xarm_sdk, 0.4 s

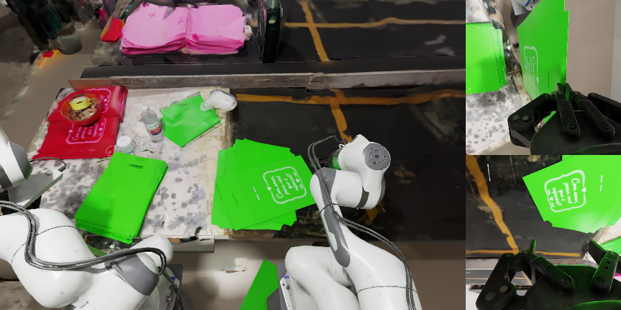R 349 -363 391, 49 -1 -87, 2 100 0, 88. L 105 613 432, -34 8 -94, -91 23 35, 9. Camera -176 6 1214, 57 -2 -82, -1 -100 1
right.set_servo_cartesian([349.1, -362.8, 391.2, -179.7, 29.6, 179.2])
right.set_gripper_position(850)
left.set_servo_cartesian([104.5, 613.2, 432.3, 159.5, -0.4, -104.2])
left.set_gripper_position(86)

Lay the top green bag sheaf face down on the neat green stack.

left.set_servo_cartesian([131.5, 611.5, 430.5, 158.4, 0.0, -103.7])
left.set_gripper_position(0)
